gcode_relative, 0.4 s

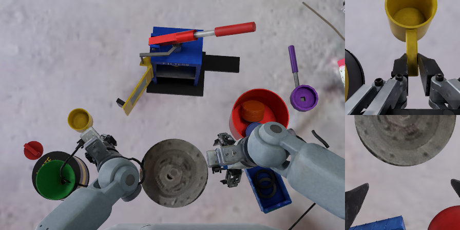R 228 -103 104, -5 29 -96, 99 17 0, 101. L 312 262 51, 45 37 -81, 64 -76 1, 14. Camera 127 26 1329, 19 0 -98, 0 -100 0

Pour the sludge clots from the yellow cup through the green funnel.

T1 G91 G1 X0.0 Y0.0 Z0.0 A0.0 B0.0 C0.0 S101.4
T2 G91 G1 X-0.1 Y0.3 Z1.9 A0.0 B-0.1 C0.0 S40.1
